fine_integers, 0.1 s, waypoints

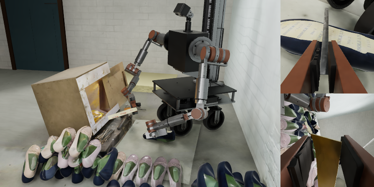R 408 85 279, 18 98 5, 16 -8 98, 27. L 265 191 105, -45 -77 -45, -89 37 26, 8. Camera 945 1679 1012, -32 -88 -34, -94 34 0
40789,8458,27912,3745,21267,22763,2684,26526,19128,10477,12795,-16317,4613,823

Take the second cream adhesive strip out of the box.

40696,8343,27745,3690,21338,22600,2163,26587,18810,9462,12744,-16432,4496,77
